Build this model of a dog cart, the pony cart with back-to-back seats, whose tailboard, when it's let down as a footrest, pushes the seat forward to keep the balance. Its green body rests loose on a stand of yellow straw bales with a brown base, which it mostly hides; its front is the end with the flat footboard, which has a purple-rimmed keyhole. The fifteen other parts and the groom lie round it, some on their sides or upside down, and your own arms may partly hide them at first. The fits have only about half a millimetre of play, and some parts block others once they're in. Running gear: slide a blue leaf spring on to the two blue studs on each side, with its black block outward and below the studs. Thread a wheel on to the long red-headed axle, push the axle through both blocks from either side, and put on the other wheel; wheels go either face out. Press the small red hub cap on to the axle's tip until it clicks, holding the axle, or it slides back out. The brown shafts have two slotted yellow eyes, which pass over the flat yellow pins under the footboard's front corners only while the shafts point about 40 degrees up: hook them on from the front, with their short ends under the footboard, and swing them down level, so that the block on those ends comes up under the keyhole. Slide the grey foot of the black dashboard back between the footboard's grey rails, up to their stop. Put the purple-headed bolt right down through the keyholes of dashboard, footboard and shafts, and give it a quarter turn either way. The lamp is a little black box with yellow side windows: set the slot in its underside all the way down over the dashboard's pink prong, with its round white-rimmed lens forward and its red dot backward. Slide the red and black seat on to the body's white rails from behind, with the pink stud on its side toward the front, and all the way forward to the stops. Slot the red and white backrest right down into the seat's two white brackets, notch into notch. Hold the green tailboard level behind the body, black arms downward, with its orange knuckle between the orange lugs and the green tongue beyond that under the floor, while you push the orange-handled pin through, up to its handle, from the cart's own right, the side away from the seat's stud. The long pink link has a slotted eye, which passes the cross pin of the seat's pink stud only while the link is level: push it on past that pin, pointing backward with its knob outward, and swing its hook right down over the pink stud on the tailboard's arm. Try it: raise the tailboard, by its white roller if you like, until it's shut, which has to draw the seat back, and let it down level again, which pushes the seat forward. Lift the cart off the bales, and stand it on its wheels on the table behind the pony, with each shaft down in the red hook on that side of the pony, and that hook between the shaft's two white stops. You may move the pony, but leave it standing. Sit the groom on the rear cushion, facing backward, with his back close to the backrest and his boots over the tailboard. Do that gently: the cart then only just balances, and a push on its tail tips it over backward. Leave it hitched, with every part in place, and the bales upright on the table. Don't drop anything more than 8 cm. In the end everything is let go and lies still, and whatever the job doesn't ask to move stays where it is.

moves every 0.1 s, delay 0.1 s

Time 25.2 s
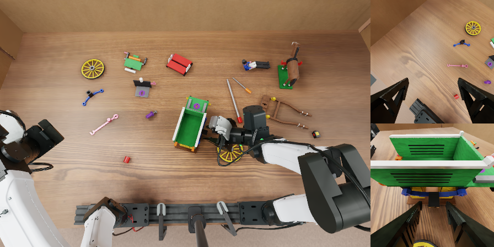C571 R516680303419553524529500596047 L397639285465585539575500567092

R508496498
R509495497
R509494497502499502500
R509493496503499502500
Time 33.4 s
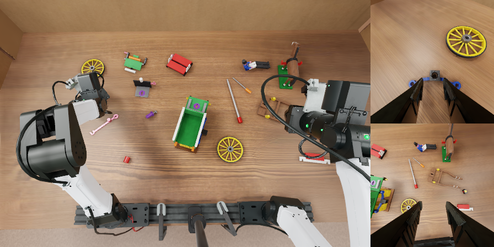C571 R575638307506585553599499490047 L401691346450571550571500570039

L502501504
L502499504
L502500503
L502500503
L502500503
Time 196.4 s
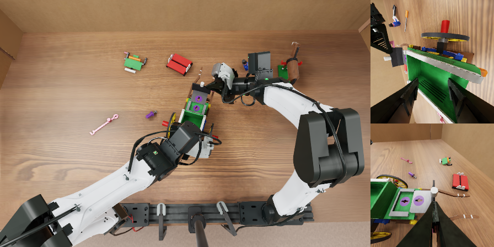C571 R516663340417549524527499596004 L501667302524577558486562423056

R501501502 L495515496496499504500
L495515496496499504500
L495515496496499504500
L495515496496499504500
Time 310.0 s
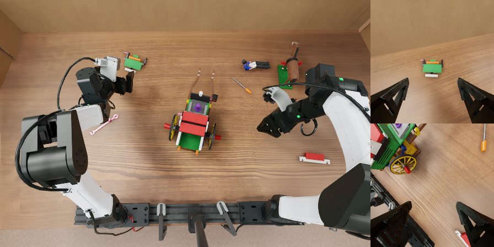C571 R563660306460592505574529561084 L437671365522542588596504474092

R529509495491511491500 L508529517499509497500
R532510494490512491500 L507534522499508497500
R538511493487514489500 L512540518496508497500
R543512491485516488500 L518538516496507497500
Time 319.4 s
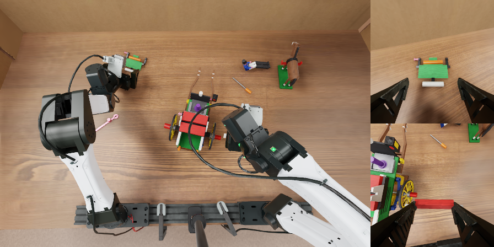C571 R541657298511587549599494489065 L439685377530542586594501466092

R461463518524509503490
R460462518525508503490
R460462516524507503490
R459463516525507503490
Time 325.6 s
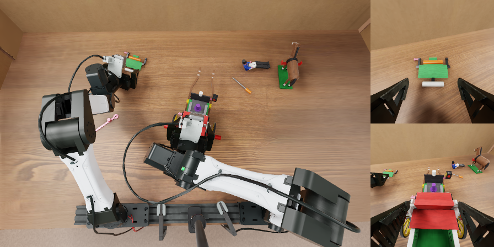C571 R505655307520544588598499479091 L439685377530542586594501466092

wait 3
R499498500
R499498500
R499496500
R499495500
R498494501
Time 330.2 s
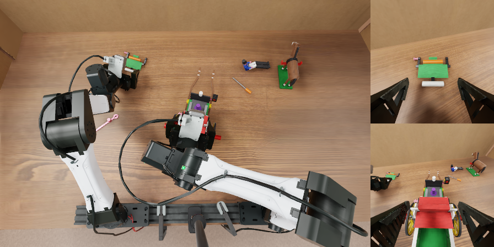C571 R504648307520544588598499479091 L439686377530542586594501466092

L505506517
L503500515
L502500514
L502501514
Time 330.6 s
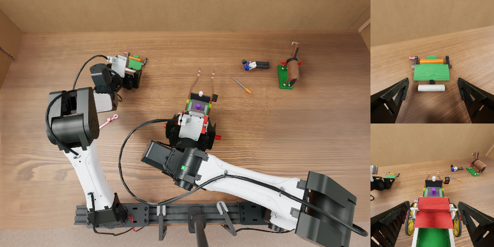C571 R504648307520544588598499479091 L440690380531542585594500466092

L503503514
L503504514
L503504513
L502502511
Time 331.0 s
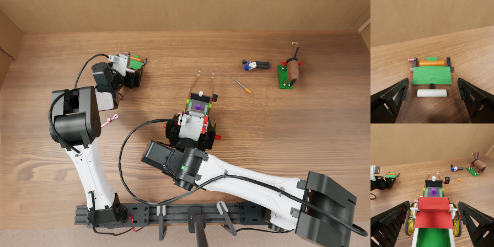C571 R504648307520544588598499478091 L441691382531542585594500466092

L501500509
L501499508
L501499508
L501499508
L501499508
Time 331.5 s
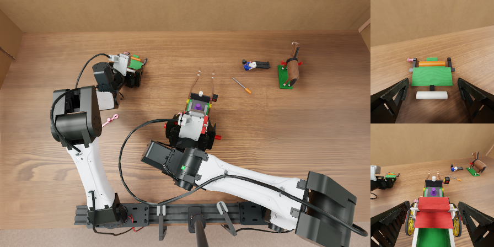C571 R504648307520544588598499478091 L441692383531542585594500466092

L501500506
L500501503
hold
hold
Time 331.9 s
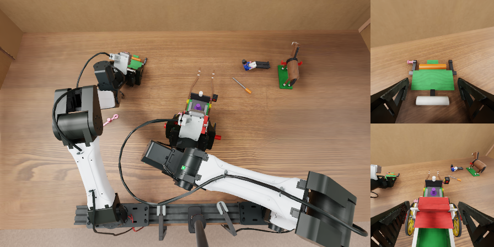C571 R504648307520544588598499478091 L441692385531541586594500466092

hold
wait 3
L500500500500500500460
L500499500500500500460
L500499500500500500460
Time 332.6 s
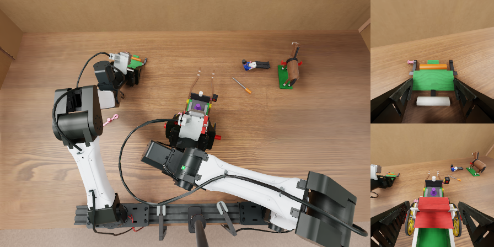C571 R504648307520544588598499478091 L441692385530541586594500466075

L500500500500500500460
L500500500500500500460
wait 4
R501489501 L501489499
R502478501 L501478497
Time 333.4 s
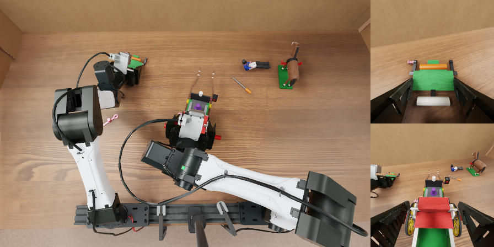C571 R505648307520544588598499478091 L441692385530541586594500466075

R510472508500496501500 L503465490499499500490
R516470514501492503500 L506452484
R523474513500490500500 L506449483501499500490
R533494511497487494460 L508451478501499500490
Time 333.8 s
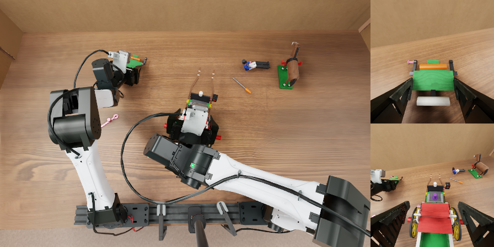C571 R506641310515543589598505481091 L442686382530544585594499467075

R534513512496484491460 L509458470499499500490
R537523512495482489461 L510464464497498500490
R535525511494480489479 L511464461498498500490
R531525510494479490490 L511465460498498500490
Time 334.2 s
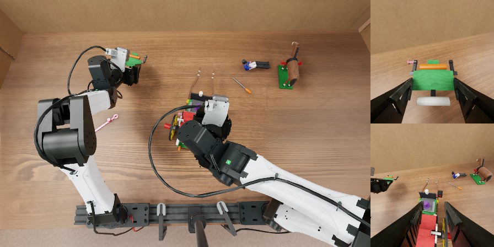C571 R516642315507542590599506489041 L445676376529546584595498468075

R528524510495478492500 L510469459498498500490
R526525509496477493500 L511473457497497500490
R525525508496476494500 L512477455497497500490
R522525507496475494500 L512479455497497500490
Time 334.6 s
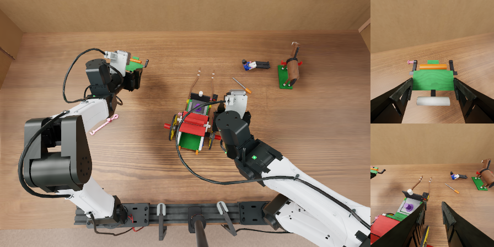C571 R531649322497545589600501503031 L449666363528549583595497469075

R520523506497475495500 L511481454497497500490
R519522505497474497500 L510484453496496500490
R518522505498474497500 L510486453497496499490
R517524505497473498500 L510487454497496499490
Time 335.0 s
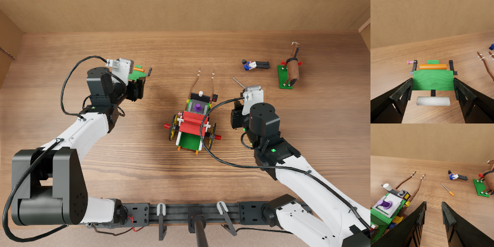C571 R544656327486548587599499516031 L454660350526552581596496471075

R516526503497473498500 L510490453496496499490
R516524503498473498500 L510492453496496500490
R515519504500473499500 L510493453497496500490
R517513508501473499500 L509495453496496500490
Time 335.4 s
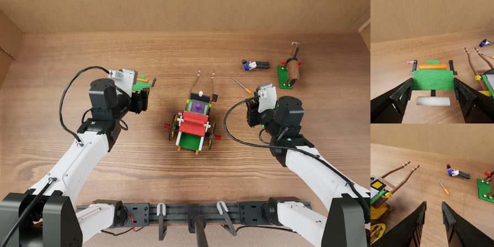C571 R555666330474554580595500532031 L459656336526555579596494473075

R517503514505473500500 L508496453496496500490
R518499518507474500500 L508498454496495500490
R518501517507474500500 L508499454496495500490
R519503517507475500500 L507501454496494500490
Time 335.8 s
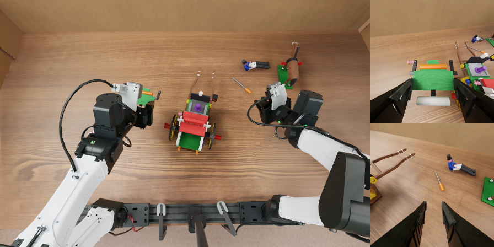C571 R565673334460558571588503547031 L464652322525559577596493474075

R513505521508477500500 L506502455496494499490
R507508524510479500500 L506503456496493499490
R503511524509481500500 L505505457496493500490
R496510519507486501500 L505507458496493500490
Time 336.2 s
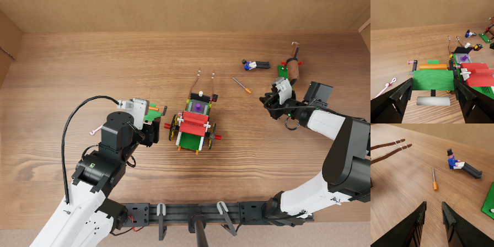C571 R571680341448559562578504562031 L470650307525562574596492475075

R490507517507490501500 L504508459496492500490
R485504515507492502500 L503509460496491500490
R486500511506494502500 L504511462496490500490
R488496506504495502500 L504510464497489499490
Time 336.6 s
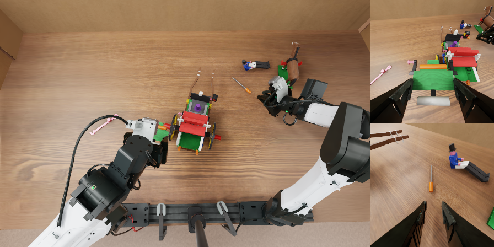C571 R571686345445558560574501567031 L476651292524567570596492474075

R492492504503496503500 L505507467498488498490
R494492503503496503500 L506507471500487497490
R494492503503496503500 L509505474502487495490
R493493503503496503500 L511507477502487494490
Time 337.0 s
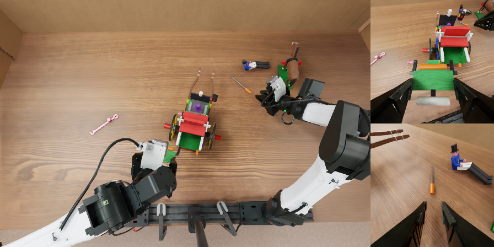C571 R570686346444557560573500568031 L481656278521572566597494475075

R494494502502497502500 L513514484502487494490
R495496501502497502500 L514519491503488493490
R497498500 L514524494503490494490
L511530500502492497490
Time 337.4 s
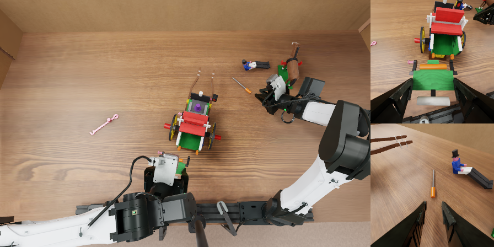C571 R569684346441555560572501570031 L489662271520573566598490481075

L505532505502494500490
L501529508502496502490
L497525508502497504490
L493520507502497505490
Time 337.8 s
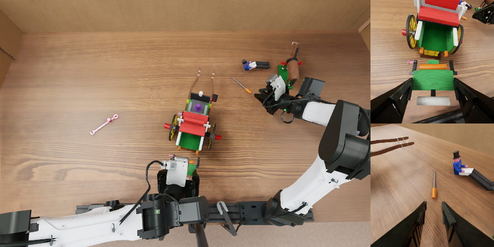C571 R568684346440554559571501570031 L497671271521572567598485485075

L491516509502497505490
L491513511502498505490
L491511511502498505490
L490511510502500506490
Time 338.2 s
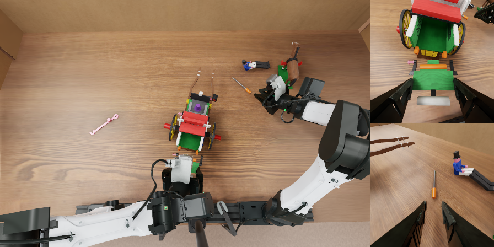C571 R568684346440554559571501571031 L499674273520571567598485487075

L491510509502500505490
L491510508501500505490
L490511508501500506490
L490509506501500505490
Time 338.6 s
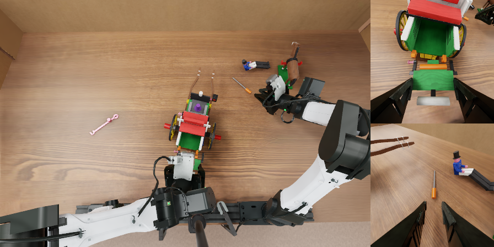C571 R568684346440554559571501571031 L501675276519571568598485488075

L489507503501501505490
L488506502501500505490
L488506502501500504490
L488506502501500504490
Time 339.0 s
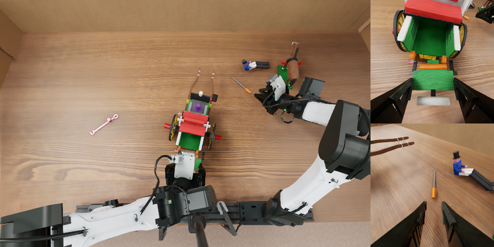C571 R568684346440554559571501571031 L501676276519571568598486487075

L488506502501500504490
L489505502500499504490
L493502502
L496500501
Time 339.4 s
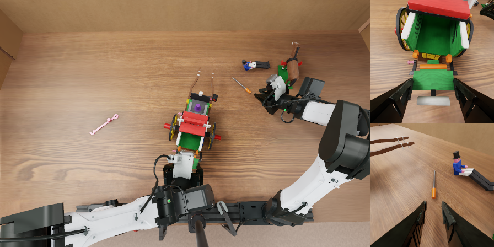C571 R568684346440554559571501571031 L499677277517571568599489487075

L497500500
L497500500
hold
hold
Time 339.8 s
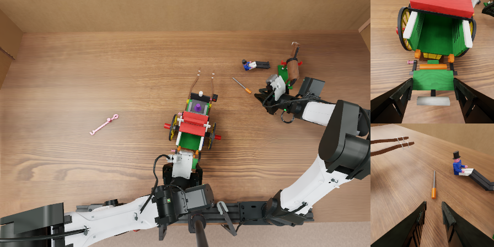C571 R568684346440554559571501571031 L498677277516572568599490487075

hold
hold
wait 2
R496505504500501499500
R493509507500502499500
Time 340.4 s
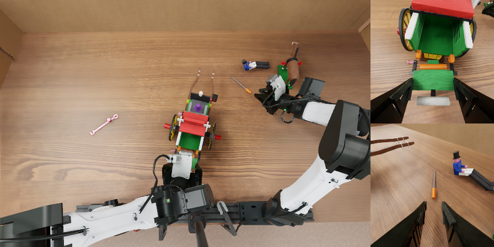C571 R568684347440553560571500570031 L498677277516571568599490487075

R490514508498502500500
R488515505496502501500
R490513504496503501500
R494507504497503501500
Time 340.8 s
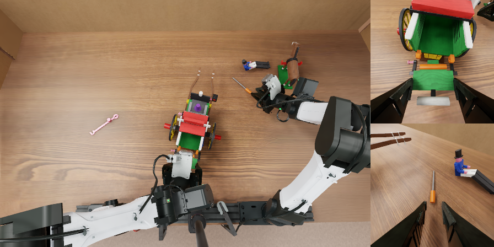C571 R566688349441553561571498570031 L498677277516571568599490487075

R495506503497502501500
R495507503497502501500
R494507505
R493506506
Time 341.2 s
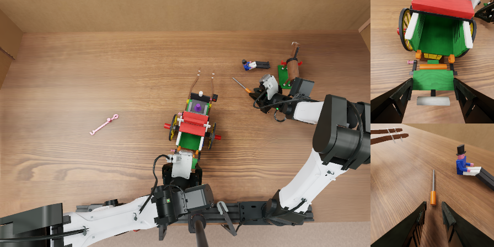C571 R565690350442554561572499569031 L498677277516571568599490487075

R494505506
R496502506
R497499505
R498499504
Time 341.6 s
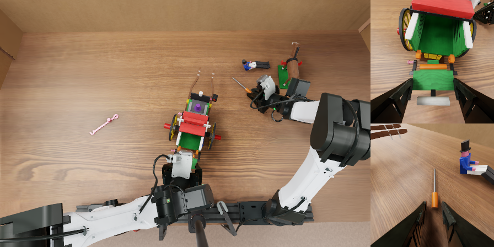C571 R563692351442555561572500569031 L498677277516571568599490487075

R498499504
R498499504
R498499504
R499499503
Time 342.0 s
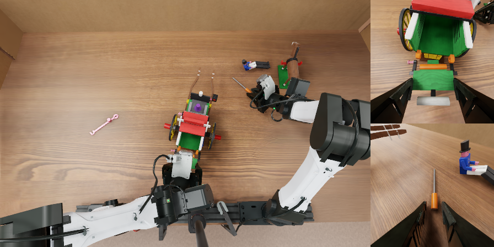C571 R563692351442555561573500569031 L498677277516571568599490487075

hold
hold
hold
hold
